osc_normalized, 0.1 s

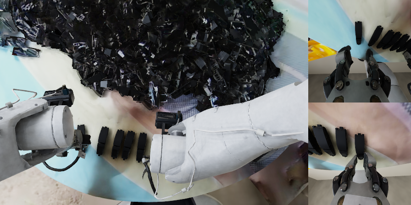R 264 -28 14, 0 0 -100, -19 -98 0, 18. L 340 211 76, 0 0 -100, -2 -100 0, 40. Camera 226 22 863, 24 -3 -97, -13 -99 0

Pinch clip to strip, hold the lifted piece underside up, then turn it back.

[0.005, -0.001, 0.049, 0.000, 0.000, 0.000, 1.00, 0.000, -0.076, 0.043, -0.142, 0.003, 0.011, 0.26]
